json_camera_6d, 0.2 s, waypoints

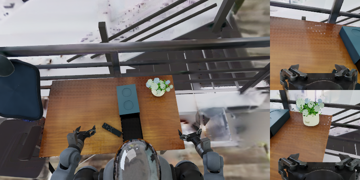R 330 243 1174, -25 -42 87, 95 -27 14, 103. L -312 237 1178, 6 -35 93, 99 -10 -10, 97. Camera 1275, -1 -46 -89
{"right": {"position": [0.330, 0.243, 1.174], "rotation": [-0.174, -0.866, -0.469, 0.953, -0.268, 0.140], "gripper": 0.103}, "left": {"position": [-0.312, 0.237, 1.178], "rotation": [-0.125, -0.931, -0.342, 0.991, -0.098, -0.096], "gripper": 0.097}}

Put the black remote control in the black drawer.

{"right": {"position": [0.330, 0.243, 1.174], "rotation": [-0.174, -0.866, -0.469, 0.953, -0.268, 0.140], "gripper": 0.103}, "left": {"position": [-0.289, 0.236, 1.190], "rotation": [-0.275, -0.946, -0.171, 0.961, -0.274, -0.029], "gripper": 0.092}}
